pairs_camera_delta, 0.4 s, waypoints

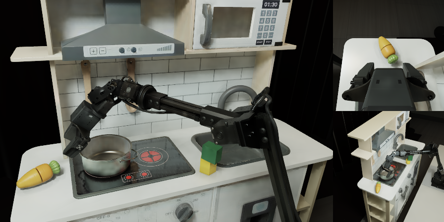R -204 68 595, -68 71 20, -28 -50 82, 51. Camera 451, 3 -92 -39

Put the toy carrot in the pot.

position x=-10 y=+1 z=+3 rotation rx=+4.2 ry=-24.6 rz=-1.3 grip=+1
